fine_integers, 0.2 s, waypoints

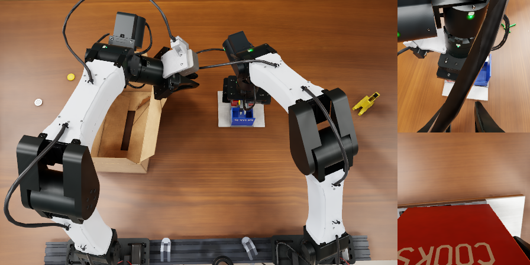R 409 -112 25, 8 -9 -99, -10 -99 8, 79. L 383 37 198, 7 -82 -57, -100 -9 1, 21. Camera 32 32 908, 30 -1 -95, -2 -100 0
40904,-11217,2477,30471,-1420,1304,7898,38262,3684,19835,17254,-15702,8955,2093

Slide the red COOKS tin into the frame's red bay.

41713,-10829,4332,30784,-1278,1702,9134,38286,3688,19847,17255,-15717,8967,1985
